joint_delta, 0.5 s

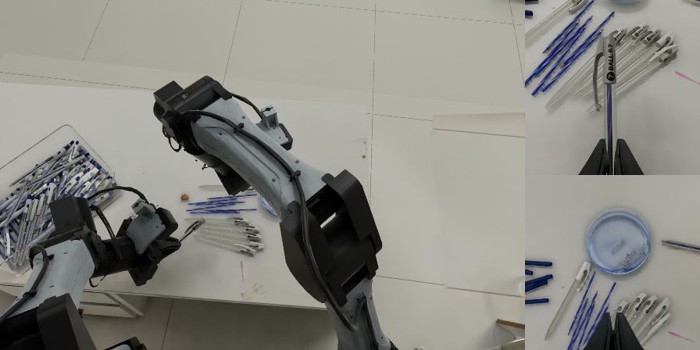R joints 39 118 108 -86 22 103, 327 -3 153, 16 -35 -92, -89 -46 2, 4. L joints 22 77 29 -34 49 71, 229 146 64, 37 -66 -66, -82 -56 10, 7. Camera -35 -16 839, 46 -1 -89, -2 -100 0

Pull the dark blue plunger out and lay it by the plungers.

R497490505494508494496 L502494500499497504493
